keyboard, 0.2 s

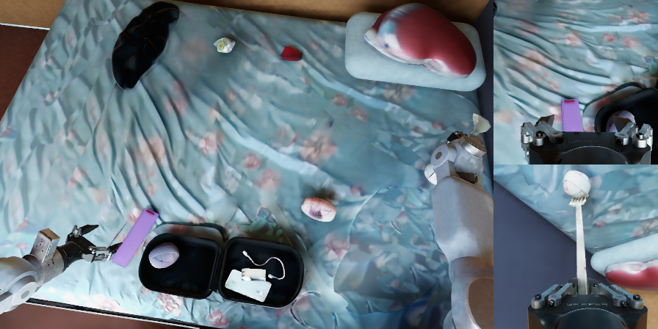R 632 925 567, 56 58 59, -72 -1 69, 13. L -380 1024 317, 37 74 56, 83 0 -55, 87. Camera 1251, 0 89 46, 100 0 0

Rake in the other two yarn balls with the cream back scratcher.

R> a24 r1 s30 k1 x13
